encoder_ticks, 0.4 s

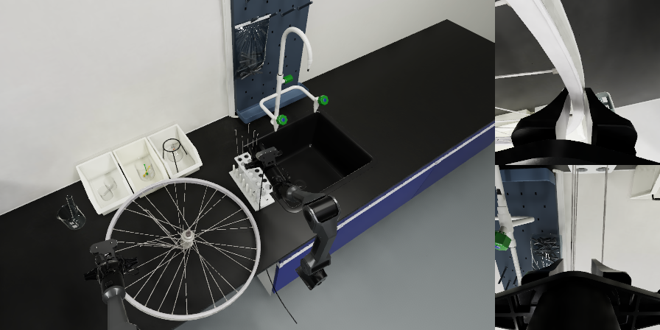R joints -7 97 -46 0 -46 -1, 471 -375 229, 99 -14 4, 14 99 0, 41. L joints -5 87 -58 15 35 -6, 377 304 133, 61 7 -79, 13 97 19, 14. Camera -236 142 1235, 51 -34 -79, -56 -83 0
1964,3149,1530,2049,1530,2040,41,1989,3041,1390,2221,2451,1978,14

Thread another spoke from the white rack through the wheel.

1964,3186,1494,2049,1549,2037,42,1989,3041,1390,2221,2451,1978,9
